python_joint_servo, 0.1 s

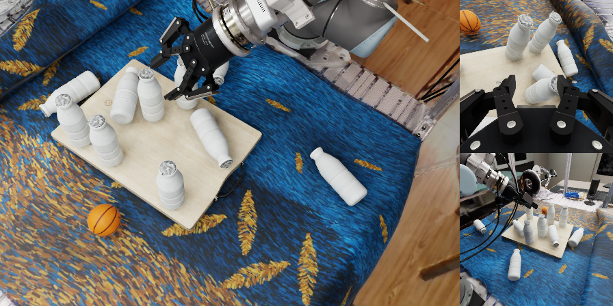R joints 2 -111 132 -147 -123 7, 462 -56 192, 51 -52 -69, -36 -85 38, 61. Camera 783 312 765, -42 -27 -87, -62 79 6
arm.servo_j([0.042, -1.935, 2.302, -2.560, -2.142, 0.121])
arm.gripper.move(0.061)

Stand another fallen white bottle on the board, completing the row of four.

arm.servo_j([0.011, -2.012, 2.202, -2.186, -2.090, 0.009])
